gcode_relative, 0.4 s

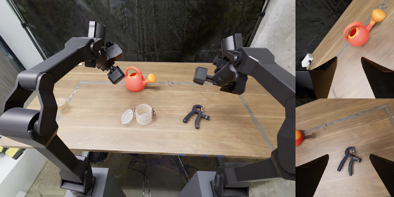R 348 -246 210, 52 0 -85, -23 -96 -14, 86. L 439 198 237, 68 -7 -73, -59 -65 -48, 49. Camera -117 11 612, 69 3 -72, 3 -100 0

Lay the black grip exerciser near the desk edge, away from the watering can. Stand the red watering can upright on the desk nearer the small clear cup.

T1 G91 G1 X-2.4 Y10.7 Z-62.7 A3.4 B14.7 C-9.3 S86.0
T2 G91 G1 X57.6 Y-37.6 Z-27.4 A18.0 B4.9 C-23.6 S49.7
